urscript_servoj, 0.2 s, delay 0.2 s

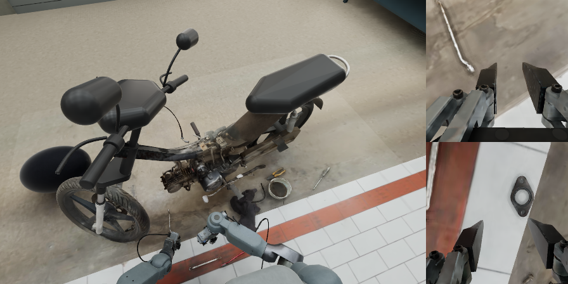R joints -47 83 -18 80 -61 -21 -78, 331 47 125, -3 17 -98, 93 36 3, 49. L joints 26 -38 72 -83 -69 -1 -19, 400 222 81, 52 -25 -82, -49 -87 -5, 26. Camera 112 74 1493, 53 -14 -83, -26 -96 0
servoj([-0.8191, 1.4401, -0.3123, 1.3885, -1.0666, -0.3671, -1.3660]) # right
rq_move(131) # right
servoj([0.4473, -0.6675, 1.2624, -1.4420, -1.2018, -0.0174, -0.3291]) # left
rq_move(190) # left

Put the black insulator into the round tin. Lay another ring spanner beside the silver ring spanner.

servoj([-0.6736, 1.5159, -0.4238, 1.1291, -0.9274, -0.3563, -1.2557]) # right
rq_move(120) # right
servoj([0.5249, -0.7375, 1.1266, -1.3046, -1.3596, -0.1022, -0.3802]) # left
rq_move(189) # left
